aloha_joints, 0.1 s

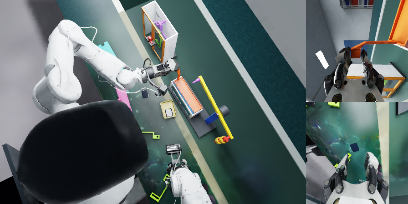R joints 40 -55 -69 -129 -1 9 24, 270 -162 107, 9 24 -97, 95 -32 0, 50. L joints 49 -28 -4 -106 134 37 -46, 471 251 203, 98 -20 3, 3 -1 -100, 28. Camera 187 -75 1213, 10 21 -97, 90 -45 0
[0.847, -0.487, -0.077, -1.846, 2.343, 0.648, -0.805, 0.23, 0.691, -0.957, -1.204, -2.256, -0.009, 0.154, 0.411, 0.41]

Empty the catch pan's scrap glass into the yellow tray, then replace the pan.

[0.834, -0.438, -0.082, -1.922, 2.309, 0.604, -0.804, 0.00, 0.691, -0.957, -1.204, -2.256, -0.009, 0.154, 0.411, 0.41]
